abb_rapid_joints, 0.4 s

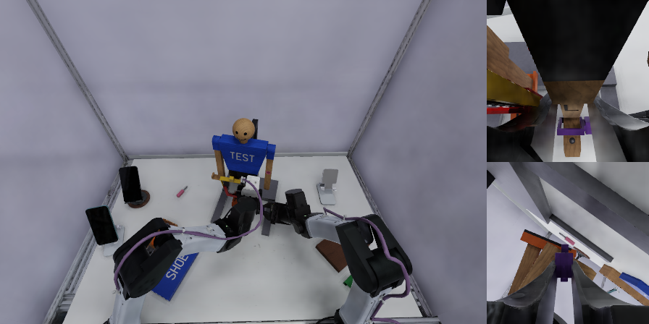R joints 18 103 48 11 -14 117, 404 -105 66, 60 43 -67, -79 21 -57, 15. L joints -51 118 69 36 -35 -8, 425 -61 139, 96 -25 -16, -25 -97 1, 29. Camera -79 -18 836, 69 -1 -72, -2 -100 0
T_ROB_R: MoveAbsJ [17.7,103.0,47.8,10.7,-13.6,116.9], vmax, fine, tool0;
T_ROB_R: g_MoveTo 15.4;
T_ROB_L: MoveAbsJ [-50.6,117.6,69.0,36.5,-35.4,-7.5], vmax, fine, tool0;
T_ROB_L: g_MoveTo 28.8;

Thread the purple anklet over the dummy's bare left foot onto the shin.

T_ROB_R: MoveAbsJ [16.5,104.9,49.1,12.3,-14.2,115.6], vmax, fine, tool0;
T_ROB_R: g_MoveTo 0.0;
T_ROB_L: g_MoveTo 12.4;
